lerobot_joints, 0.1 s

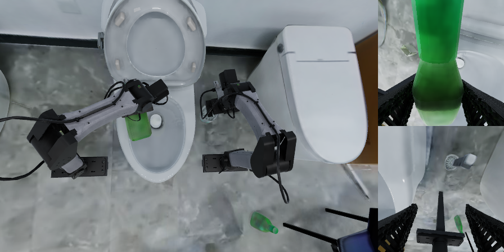R joints 10 85 53 -58 0 -1, 231 -271 459, 0 0 -100, 17 -99 0, 93. L joints -52 103 78 -68 -17 -69, 234 93 492, 21 22 -95, 29 -94 -16, 73. Camera 2 3 1309, 18 -16 -97, -3 -99 16
{"right_j1.pos": 9.6, "right_j2.pos": 85.0, "right_j3.pos": 52.9, "right_j4.pos": -57.9, "right_j5.pos": 0.0, "right_j6.pos": -0.9, "right_grip.pos": 99, "left_j1.pos": -52.1, "left_j2.pos": 103.4, "left_j3.pos": 78.3, "left_j4.pos": -68.0, "left_j5.pos": -17.4, "left_j6.pos": -69.3, "left_grip.pos": 78}

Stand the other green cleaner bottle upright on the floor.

{"right_j1.pos": 9.6, "right_j2.pos": 85.0, "right_j3.pos": 52.9, "right_j4.pos": -57.9, "right_j5.pos": 0.0, "right_j6.pos": -0.9, "right_grip.pos": 100, "left_j1.pos": -43.7, "left_j2.pos": 93.1, "left_j3.pos": 74.4, "left_j4.pos": -75.3, "left_j5.pos": -24.0, "left_j6.pos": -64.6, "left_grip.pos": 34}
